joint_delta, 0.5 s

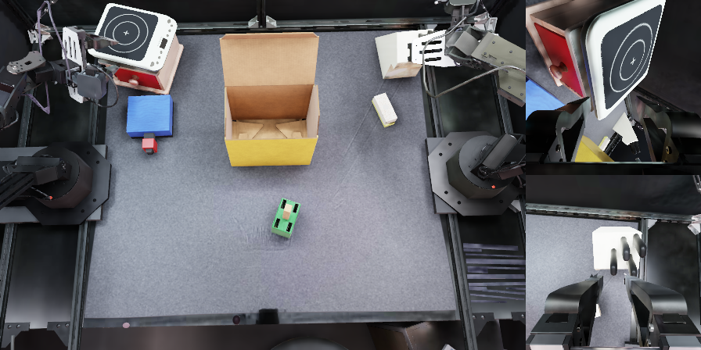R joints -43 -41 46 -25 59 52, 225 -345 206, 55 4 -83, 8 -100 0, 24. L joints 87 -39 65 -65 40 160, 253 336 166, 55 -61 -57, 61 -17 77, 52. Camera -285 9 1010, 29 0 -96, -2 -100 -1

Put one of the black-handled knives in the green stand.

R500500500500500500501 L494519493502497493501
